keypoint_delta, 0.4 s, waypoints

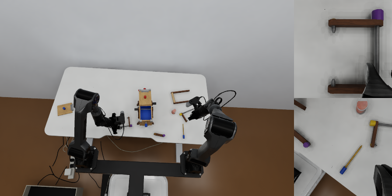R 310 1009 406, -24 96 15, 83 13 54, 0. L -162 1168 387, 38 92 4, 15 -2 -99, 27. Camera 1200, 2 89 46, 100 -2 0

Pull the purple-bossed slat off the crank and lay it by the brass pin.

R500500500500500500500500500 L509517501500502496500500506
